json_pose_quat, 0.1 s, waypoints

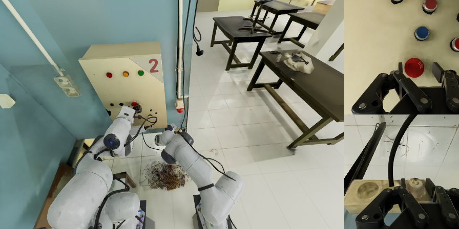R 706 -30 642, 43 -1 -90, 0 100 -1, 43. L 501 176 1294, 94 -9 -34, -1 96 -28, 59. Camera -123 -33 1890, 67 -3 -75, -8 -100 -3
{"right": {"position": [0.706, -0.030, 0.642], "rotation": [0.220, -0.003, 0.976, -0.006], "gripper": 0.043}, "left": {"position": [0.501, 0.176, 1.294], "rotation": [0.564, -0.083, 0.814, -0.113], "gripper": 0.059}}

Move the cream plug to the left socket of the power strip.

{"right": {"position": [0.689, -0.032, 0.670], "rotation": [0.221, -0.001, 0.975, -0.006]}, "left": {"position": [0.518, 0.173, 1.294], "rotation": [0.566, -0.093, 0.810, -0.127], "gripper": 0.058}}
